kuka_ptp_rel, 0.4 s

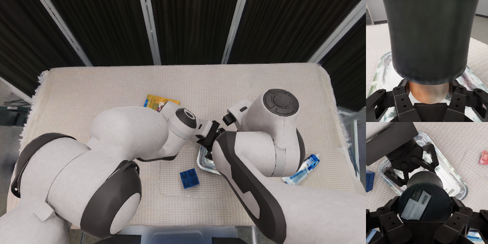R joints -3 -10 6 -151 2 141 -77, 419 -229 161, 0 0 -100, 56 -83 0, 80. L joints -21 46 -10 -106 -75 119 102, 419 -223 27, -40 -81 -42, -90 44 1, 57. Camera 229 -46 854, 36 2 -93, 2 -100 -1

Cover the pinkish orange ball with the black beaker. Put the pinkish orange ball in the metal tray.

R: GRIP(39.4)
L: PTP_REL {A1 1.31, A2 -1.38, A3 1.64, A4 -0.85, A5 1.45, A6 -2.31, A7 0.21}
L: GRIP(84.8)
